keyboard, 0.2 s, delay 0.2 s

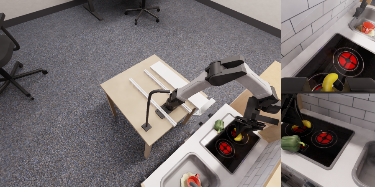R 509 718 234, -25 58 -77, -96 -6 26, 17. Camera 743, 0 83 56, 100 0 0

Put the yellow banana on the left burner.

> f7 w1 x17
